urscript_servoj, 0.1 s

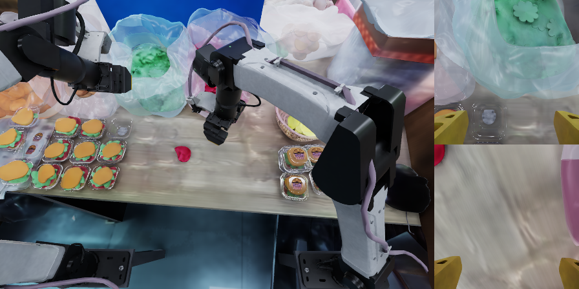R joints 39 131 119 -75 0 -24, 357 -21 96, 4 5 -100, 89 -46 1, 75. L joints -6 94 82 -43 -1 -2, 426 274 202, 57 -3 -82, -5 -100 0, 67. Camera 53 -3 569, 46 0 -89, 1 -100 1
servoj([0.6732, 2.2802, 2.0741, -1.3049, -0.0081, -0.4153]) # right
rq_move(53) # right
servoj([-0.0988, 1.6366, 1.4249, -0.7512, -0.0178, -0.0350]) # left
rq_move(74) # left

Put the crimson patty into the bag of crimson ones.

servoj([0.7672, 2.3427, 2.1812, -1.3096, -0.0194, -0.2416]) # right
rq_move(73) # left
